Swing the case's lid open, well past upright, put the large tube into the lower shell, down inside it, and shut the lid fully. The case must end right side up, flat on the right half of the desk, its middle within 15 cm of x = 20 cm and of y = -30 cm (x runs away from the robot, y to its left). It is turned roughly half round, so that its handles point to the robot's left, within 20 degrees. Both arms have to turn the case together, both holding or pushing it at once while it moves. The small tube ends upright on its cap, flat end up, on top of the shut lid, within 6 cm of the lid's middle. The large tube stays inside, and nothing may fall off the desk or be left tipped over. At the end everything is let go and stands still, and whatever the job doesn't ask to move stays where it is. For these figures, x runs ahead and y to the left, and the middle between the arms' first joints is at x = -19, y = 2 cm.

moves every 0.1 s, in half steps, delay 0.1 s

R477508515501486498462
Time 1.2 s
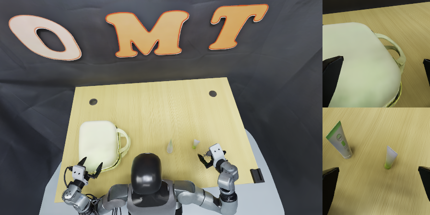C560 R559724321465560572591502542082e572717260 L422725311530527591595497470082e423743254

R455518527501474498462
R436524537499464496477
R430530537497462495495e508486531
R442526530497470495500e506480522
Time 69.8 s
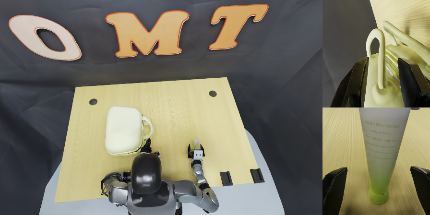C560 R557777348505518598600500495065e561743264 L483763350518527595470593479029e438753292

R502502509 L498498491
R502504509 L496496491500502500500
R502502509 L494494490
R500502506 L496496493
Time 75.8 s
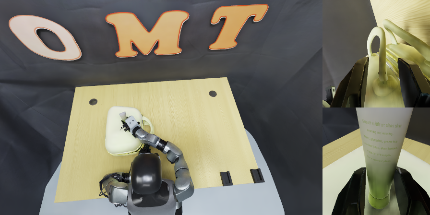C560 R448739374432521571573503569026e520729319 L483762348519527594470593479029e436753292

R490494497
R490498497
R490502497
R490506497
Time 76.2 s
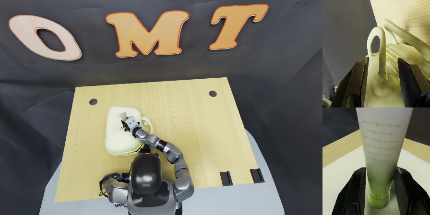C560 R448739374432519571573504569026e519730319 L483762348519527594470593479029e436753292

R490504497
R493504496
R493504496
R493504496
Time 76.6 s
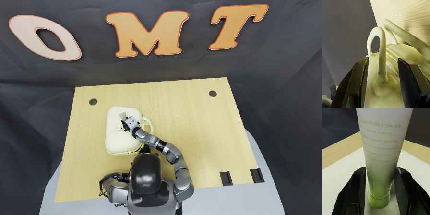C560 R448739375432517571573504569026e519730318 L483762348519527594470593479029e436753292

R493504496
R493504496
R495504497
R497504497
R499504498
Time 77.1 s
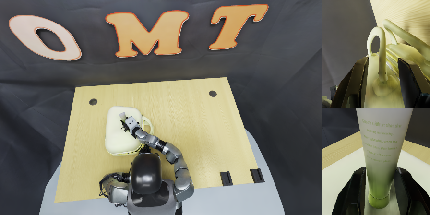C560 R447739375432517571572503569026e519730318 L483762348519527594470593479029e436753292

hold
hold
R499502498501500498520 L503502495502506484495
R499502498500500500520 L507504489506510470495
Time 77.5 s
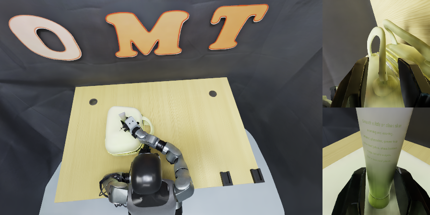C560 R447740374432519571572502569028e519730318 L483762348520526594471594480028e436753291

R500492500501500502514 L508510484504510460492
R500478506504502507500 L510508484505510456492
R502482501503502505500 L509504488505508456492
R505484497 L507502487504508455492
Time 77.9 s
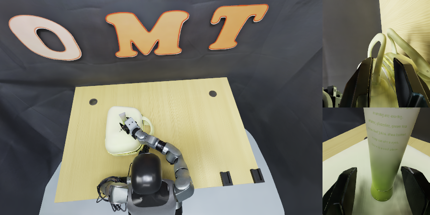C560 R447742374432520570572502570044e519731318 L484763346530517594492599485019e433754285

R510488486 L507498489502508453492
R517494482500498500500 L504498493502506453494
R519496476501496498500 L502498494500504452495
R517494474 L497500495498502452495
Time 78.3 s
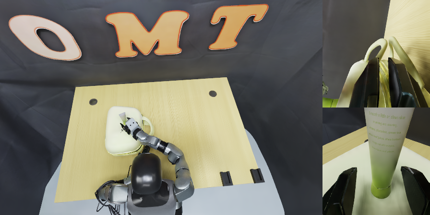C560 R449740372431519570571501570044e522731318 L485763344536505593519597487007e431754278

R517496474502494499500 L493500494496500451495
R517496474502494499500 L491500496496500453500
R519496476503492497500 L491502496493498455500
R521496477502492494500 L491502496491496454500
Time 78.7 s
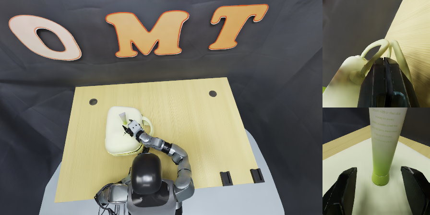C560 R452739368429518568569499572044e527733318 L484762343536496593544589487000e431754273

R524500486505490489500 L491500494490492454506
R525502490508488486500 L491498494488492453500
R528504495514486477500 L491498494488490453500
R526502495518484470500 L489498493487490455500
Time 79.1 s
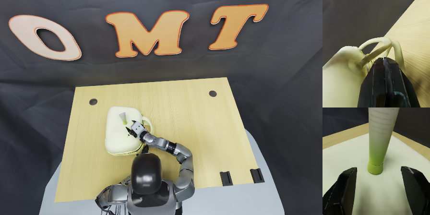C560 R457739366427521565565492576044e533731318 L483762343530492595567573485000e433755270

R527500499519486466500 L489500495487486457500
R529502501519486468500 L486498496487484457500
R531506502517486467500 L484496498485480457500
R532504504517486467500 L482494497484478459500
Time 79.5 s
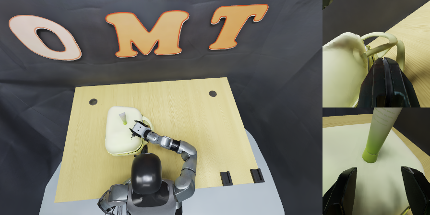C560 R462739365425528560553472580044e538725320 L481761342520491598583554488000e436757266

R532504504517484467500 L482496497483478462500
R532506504515484467500 L482496497484478467500
R534508505516482465500 L488500497489486478500
R533508507516482463500 L495502497492494490500
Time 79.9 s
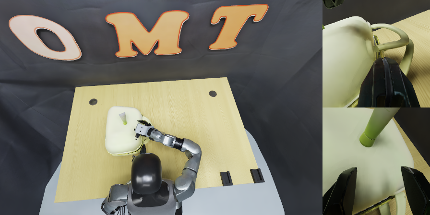C560 R467739365425538554537455582044e542719320 L478759342505497600594535496000e441759263

R535510507516482463500 L501504496495500497500
R531510508514482462500 L502506494
R531514508512482462500 L503506495e507500487
R530516510512482464500 L503506495e509500488
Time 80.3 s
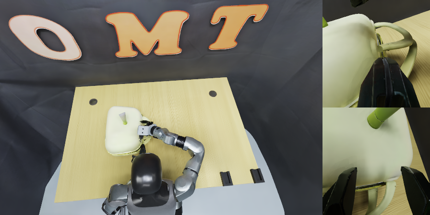C560 R472741365428551547513443581044e544713320 L477759342503499600594533497000e442759263

R533520515512482464500 L503500497
R529520514512480464500 L502498499
R527522513510480463500
R527522513510482463500
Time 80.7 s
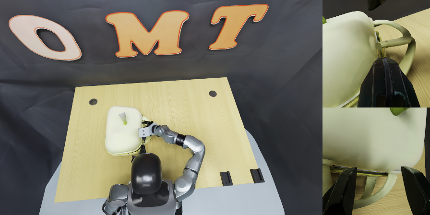C560 R475745365434563540488438578044e544708321 L477760342504499600595532497000e442759262

R521514514509490475500
R515512512506490479500
R515512512506488477500
R515510514506488477500
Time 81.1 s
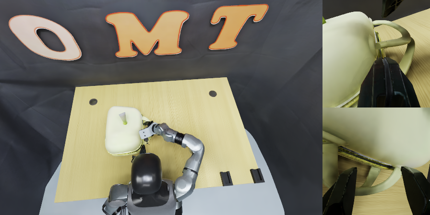C560 R478748365441573536469439573044e542706321 L477760342504499600595532497000e442759262

R517512513506490479500
R515512512503492480500
R513510512505492481500
R513506514505492483500
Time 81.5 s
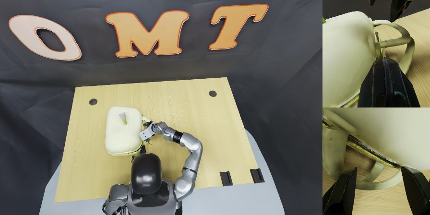C560 R479751365449580532455443569044e540705322 L477760342504499600595532497000e442759262

R513506514504494485500
R511504513504494486500
R511504513504496486500
R511502513503496488500
